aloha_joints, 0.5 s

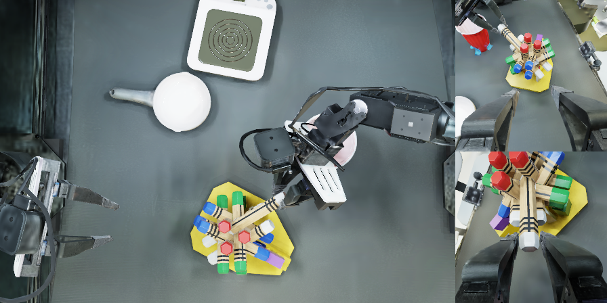R joints -20 3 29 62 55 -66, -21 -53 144, -58 49 -65, 81 32 -48, 22. L joints -12 -53 53 4 32 -5, -52 200 257, -16 -83 -53, -98 19 0, 35. Camera 7 -5 863, 7 6 -100, 0 -100 -6
[-0.213, -0.927, 0.930, 0.067, 0.555, -0.082, 0.56, -0.350, 0.056, 0.507, 1.074, 0.951, -1.149, 0.35]

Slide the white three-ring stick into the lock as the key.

[-0.213, -0.927, 0.930, 0.067, 0.555, -0.082, 0.58, -0.327, 0.081, 0.487, 1.099, 0.927, -1.163, 0.00]
